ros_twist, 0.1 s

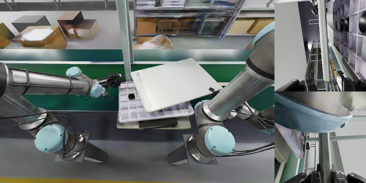R 295 -464 195, 73 69 3, -1 -3 100, 21. L 398 83 197, 35 -94 0, 7 2 -100, 47. Camera -124 -23 744, 60 2 -80, 2 -100 -1

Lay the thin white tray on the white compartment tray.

right_twist: {linear: {x: 0.001, y: 0.011, z: 0.000}, angular: {x: 0.00, y: 0.00, z: 0.04}}
right_gripper: {position: 0.000}
left_twist: {linear: {x: 0.000, y: 0.000, z: 0.000}, angular: {x: -0.02, y: 0.05, z: 0.00}}
left_gripper: {position: 0.048}
